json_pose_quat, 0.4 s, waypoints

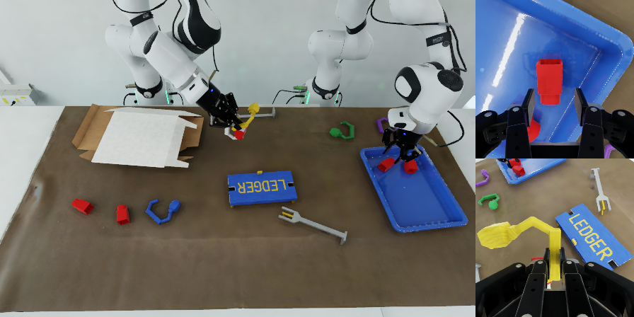R 442 -17 213, 20 68 -70, 90 -40 -13, 14. L 456 546 60, 1 1 -100, -86 -50 -2, 47. Camera 1041 -46 876, -58 3 -82, 2 100 2
{"right": {"position": [0.442, -0.017, 0.213], "rotation": [0.260, -0.787, -0.480, -0.286], "gripper": 0.014}, "left": {"position": [0.456, 0.546, 0.060], "rotation": [0.007, -0.867, 0.498, -0.004], "gripper": 0.047}}

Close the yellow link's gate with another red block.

{"right": {"rotation": [0.259, -0.787, -0.481, -0.287], "gripper": 0.000}, "left": {"position": [0.462, 0.548, 0.034], "rotation": [0.000, -0.868, 0.497, 0.000], "gripper": 0.048}}
